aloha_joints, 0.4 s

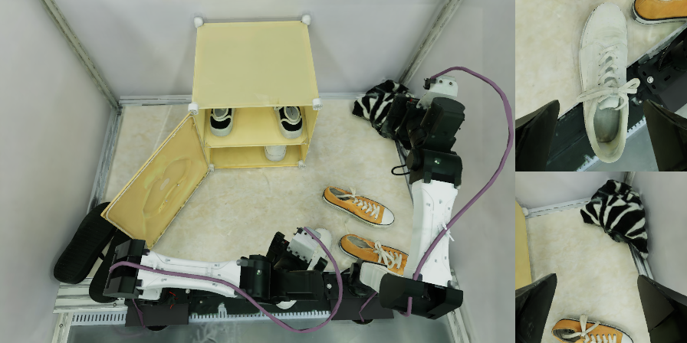R joints -15 71 85 -36 1 0, 359 -398 374, 90 -24 -37, -26 -96 -1, 85. L joints -96 96 82 -42 -37 -50, 46 -106 183, 58 -49 -65, -59 -81 9, 84. Camera -113 4 996, 47 -1 -88, -3 -100 0
[-1.671, 1.681, 1.424, -0.740, -0.651, -0.874, 0.98, -0.259, 1.236, 1.486, -0.624, 0.014, 0.002, 1.00]

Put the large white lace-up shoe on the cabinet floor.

[-1.725, 1.716, 1.411, -0.805, -0.543, -0.936, 0.99, -0.259, 1.236, 1.486, -0.624, 0.014, 0.002, 1.00]
